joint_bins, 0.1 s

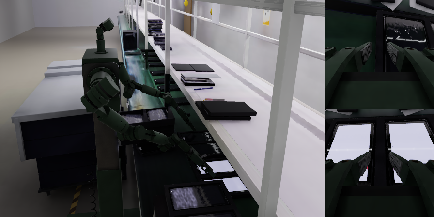R joints 130 -117 39 14 -31 -36 -100, 620 -116 49, 68 3 -74, 0 -100 -4, 49. L joints -111 -68 117 -55 -32 32 -10, 658 537 53, 59 -10 -80, 1 -99 13, 41. Camera 78 -1768 1087, 13 93 -34, 99 -14 0

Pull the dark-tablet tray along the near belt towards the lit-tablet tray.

130 126 126 118 125 133 135 148 127 127 129 133 126 125 130 123
